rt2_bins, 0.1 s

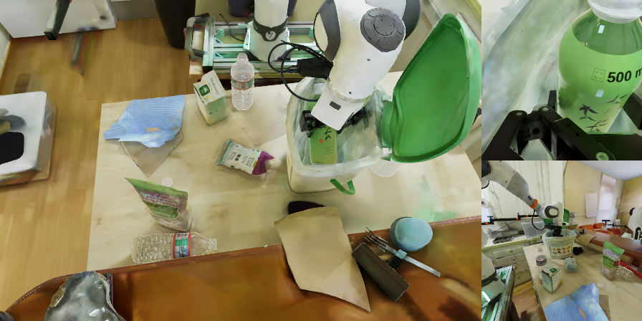R 504 104 118, -10 -2 -99, -14 99 -1, 74. Camera 923 -102 779, -46 0 -89, 1 100 -1

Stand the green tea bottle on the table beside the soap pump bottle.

0 128 128 126 128 128 128 44
